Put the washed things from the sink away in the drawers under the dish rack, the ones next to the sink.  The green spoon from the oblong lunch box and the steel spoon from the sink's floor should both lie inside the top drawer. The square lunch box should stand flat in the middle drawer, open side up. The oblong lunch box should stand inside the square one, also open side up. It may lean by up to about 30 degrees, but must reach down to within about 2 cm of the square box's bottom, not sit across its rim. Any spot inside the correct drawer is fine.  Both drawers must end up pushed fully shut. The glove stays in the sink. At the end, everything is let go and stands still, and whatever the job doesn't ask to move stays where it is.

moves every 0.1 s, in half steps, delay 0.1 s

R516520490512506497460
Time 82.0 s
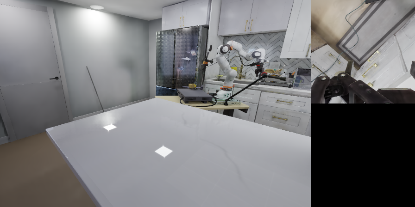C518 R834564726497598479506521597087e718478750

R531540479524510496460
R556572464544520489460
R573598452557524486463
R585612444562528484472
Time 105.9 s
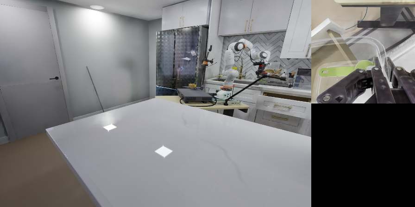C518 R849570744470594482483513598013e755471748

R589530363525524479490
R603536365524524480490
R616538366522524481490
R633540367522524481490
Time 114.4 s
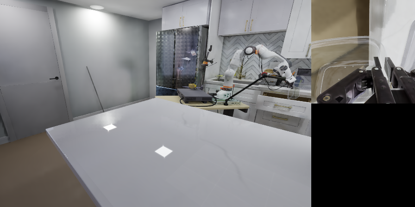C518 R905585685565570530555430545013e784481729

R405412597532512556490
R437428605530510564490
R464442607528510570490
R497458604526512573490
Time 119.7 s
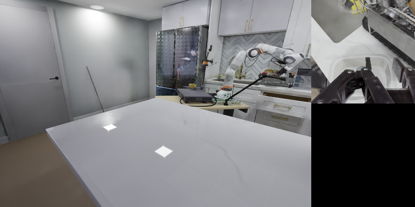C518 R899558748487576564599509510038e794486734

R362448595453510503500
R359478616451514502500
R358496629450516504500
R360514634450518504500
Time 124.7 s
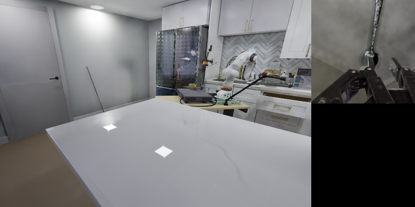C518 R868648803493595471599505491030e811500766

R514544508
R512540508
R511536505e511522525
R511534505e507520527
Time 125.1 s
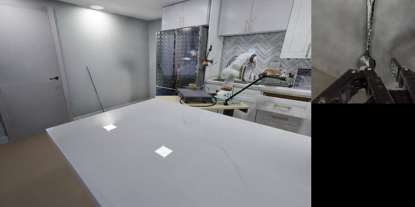C518 R868651803493595471599504490030e812502768

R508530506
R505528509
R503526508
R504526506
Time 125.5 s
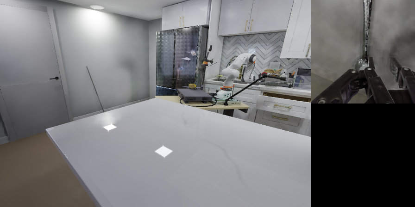C518 R869653803494595470599503490030e812503771

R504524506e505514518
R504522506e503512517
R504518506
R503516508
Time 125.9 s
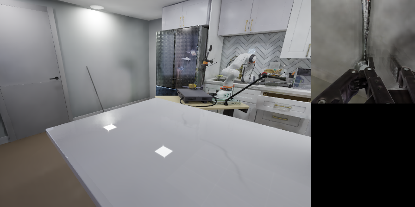C518 R869654803494595470599503489030e812504772

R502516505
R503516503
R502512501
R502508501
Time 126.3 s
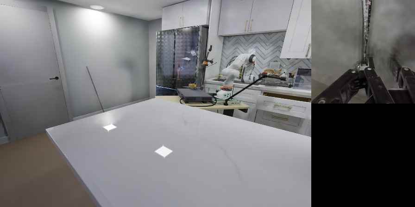C518 R869655803495596471600503491030e812504773

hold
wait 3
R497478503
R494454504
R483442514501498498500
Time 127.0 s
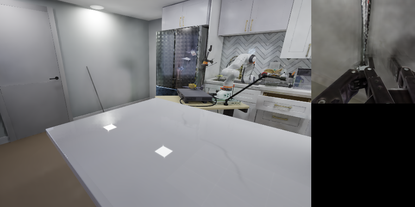C518 R870655804495596472600503491030e812504773

R470434522503496497500
R459454523503496497500
R450476519503496497500e464464512
R456498509e473478516
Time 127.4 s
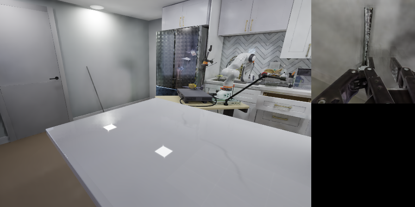C518 R869651809496597474600502493030e810502773

R464510501
R477510494501500498500
R484512491
R489510491
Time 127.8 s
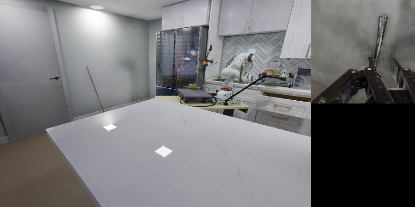C518 R865654811497597475600502495030e808502776

R489510491e492498512
R490506493e489496515
R488504497
R488500497
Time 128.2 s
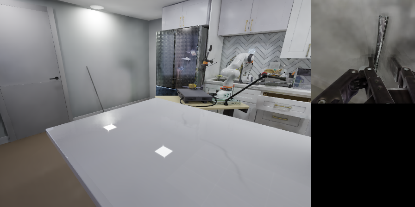C518 R865656810497597475600501494030e808503777

R488500497
R488500497
R488500497
R488500497
R488500497
R488500497
R488500497
R488500497
R488500497
R488500497
R488500497
R488500497
R488500497
R488500497
R488500497502500501470
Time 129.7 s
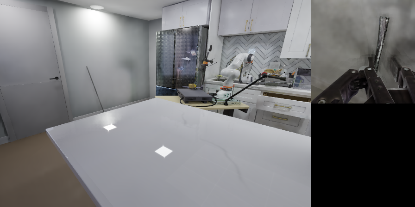C518 R865656810498597475600501494030e808503778

R488500497502500501470
R488500497502500501472
R485498493499500502481
R485498493499500502490
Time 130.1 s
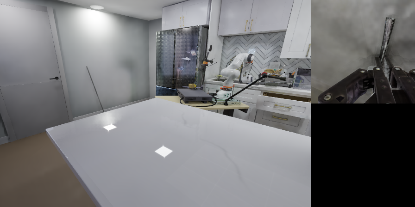C518 R865656810498597476600500494008e808503778

R485498493499500502492
R485498493499500502492
R485498493499500502492
R485498493
R485498493
R485498493
R485498493
R487498494
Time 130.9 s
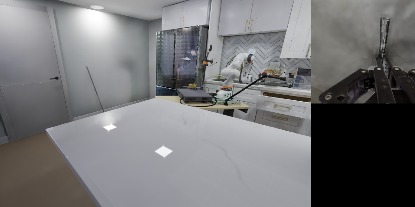C518 R865656810498597476600501494008e808503778

R491498496
R495498498
hold
hold
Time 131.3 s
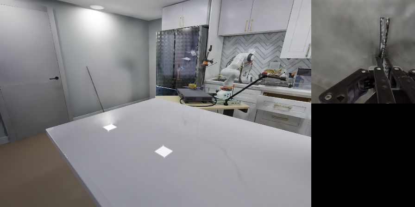C518 R863656809497597475600501494008e808502778

R504498502
R504498502
R504498502
R504498502
R504498502
R504498502
R504498502
R504498502
R504498502
R504498502
R505482504
R506464507
R504426511
R502392510
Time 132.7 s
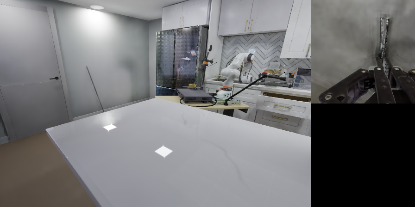C518 R864654811498597476600501493008e806500777

R497350507495492502492
R490320502495486502492
R483302494493476501492
R477296487493470501492
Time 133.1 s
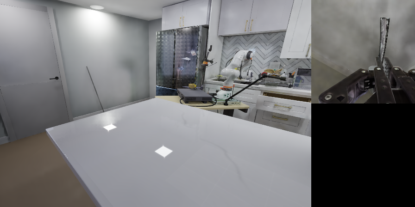C518 R865632814499597475600501498008e797491773

R471298478494458499492
R467302472496452500492
R467310452496446498492
R466314434496444498492
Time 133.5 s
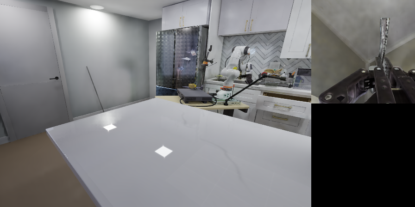C518 R863607813505596474599500517008e782480766

R471334401495448498492
R474350374495452498492
R480380346496462498492
R483402330498470499492
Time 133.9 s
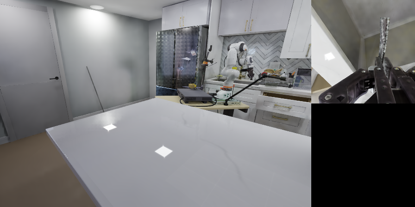C518 R861580798514595474590499544008e760472756

R488426319498480499492
R491442318500486500492
R495458318498490499492
R502468316499492497492
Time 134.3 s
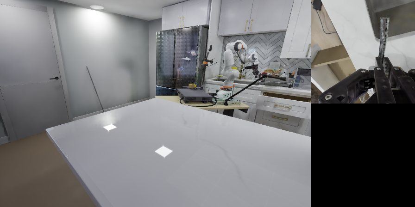C518 R860571770514596474587501550008e745471747

R509480317498492495492
R513488317498494495492
R517502319498494495492
R520510320497492497492
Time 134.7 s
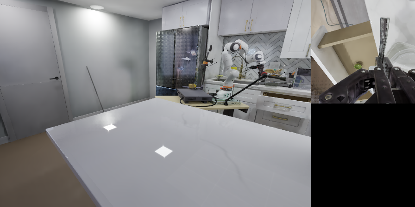C518 R861570742515596474586500550008e739472743

R525530325495492496492
R531546327495490498492
R537578341496490498492
R543604353496488500492
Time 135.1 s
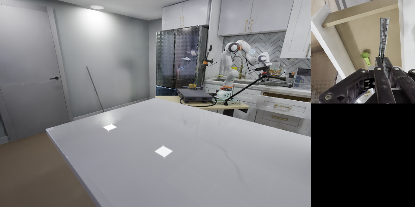C518 R863576717517595476585498553008e742472741

R547632374497486503492
R549652393494484504492
R550664415496484505492
R549670432496484505492
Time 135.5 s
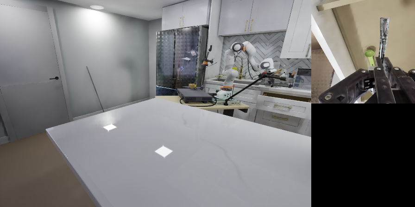C518 R867596701519596478582497558008e760473740

R546670448498484505492
R546668457498484505492
R546652466496484505492
R547638475496484505492
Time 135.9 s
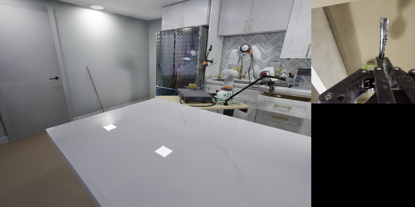C518 R869621698518596481578497562008e783479741

R545618483498484505492
R542602486498486504492
R540582490499488502492
R535570490500490500492
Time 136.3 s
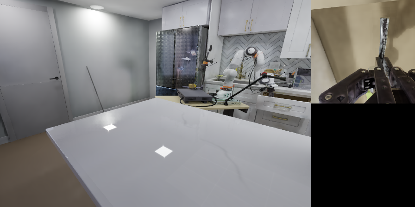C518 R871638697517597482575499567008e799487739

R532556493500490500492
R529546494498492499492
R527536493497492501492
R525528494497494501492
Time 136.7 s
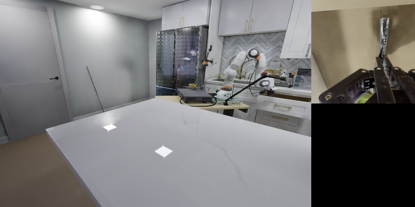C518 R872645698517597483573499568008e804492737

R524520496497494501492
R522514495
R520510494
R520508494
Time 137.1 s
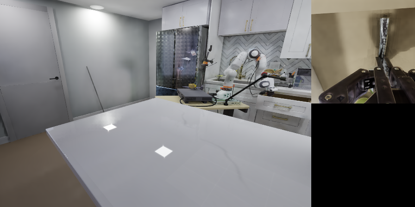C518 R873647698517597483573499569008e806494736

R520506494
R520506494
R518506495
R511506496
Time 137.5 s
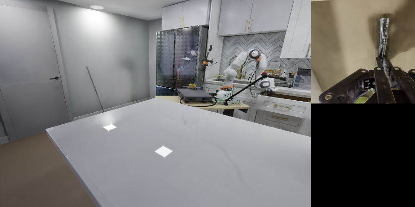C518 R875647697518597483572499570008e807495736

R505504498
hold
hold
R497498501
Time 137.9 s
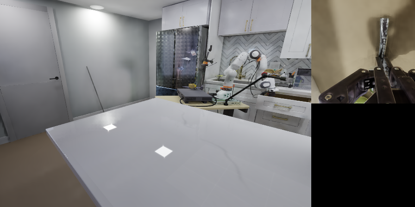C518 R876648697518597483571500570008e808496736

R497496501
R497496501
R497496501
R496496500
R496496500
R496496500
R496496500500500500526
R496496500500500500526
R496496500500500500526
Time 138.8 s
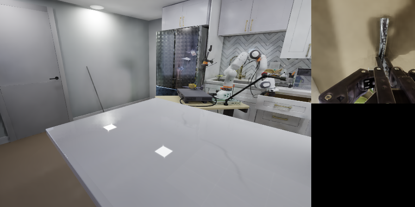C518 R876648697518597483571500570017e808496736

R496496500500500500517
R495480502502500501509
R492466503
R484428506506500501500
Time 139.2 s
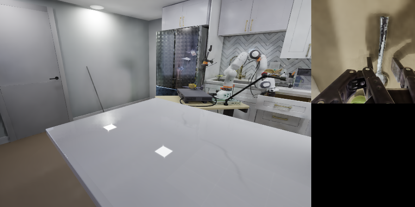C518 R876646697518597483571499570034e806494736

R477394507508498502500
R464360501512498499500
R453336496514498498500
R437330480515500496500
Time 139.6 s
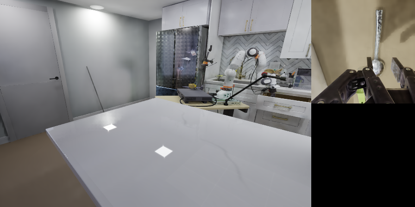C518 R875631697518598487571496570034e794485736

R423332467516500494500
R410360441516502490500
R401388422516506485500
R395430402514508480500
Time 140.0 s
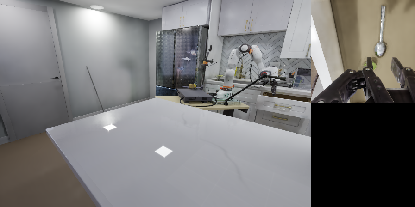C518 R864608688522597495572487568034e774475738

R392460385514508480500
R400500386513504482500
R411526391511502485500
R437564416509498489500
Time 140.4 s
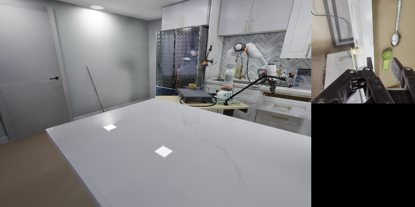C518 R848604672532595502572474564034e766473738

R457592434510494493500
R481606456512490492500
R498610466515486491500
R518592480519488487500
